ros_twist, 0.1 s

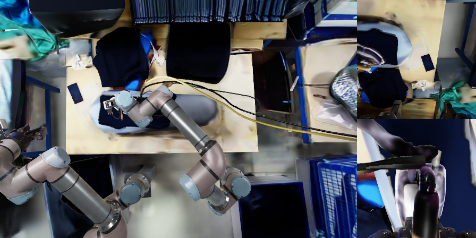R 502 323 226, 9 24 -97, -93 36 0, 31. L 374 607 577, 47 0 -88, 2 100 1, 62. Camera 297 28 1543, 7 -1 -100, -6 -100 0

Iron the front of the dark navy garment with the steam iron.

right_twist: {linear: {x: 0.000, y: 0.053, z: 0.000}, angular: {x: 0.07, y: -0.01, z: 0.00}}
right_gripper: {position: 0.000}
left_twist: {linear: {x: 0.000, y: 0.000, z: 0.000}, angular: {x: 0.00, y: 0.00, z: 0.00}}
left_gripper: {position: 0.062}
